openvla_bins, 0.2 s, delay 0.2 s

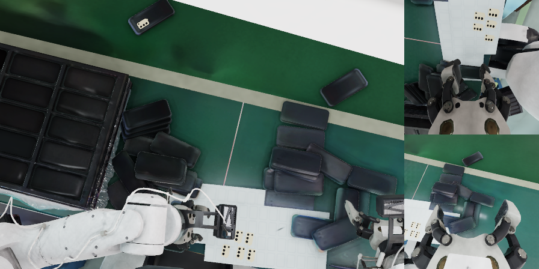R 368 137 976, -3 -70 71, 100 -4 1, 120. L -10 205 1040, 39 18 90, -7 98 -17, 41. Camera 1148, 0 -17 -99

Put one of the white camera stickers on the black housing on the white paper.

128 128 128 128 128 128 255 143 144 138 128 125 134 72
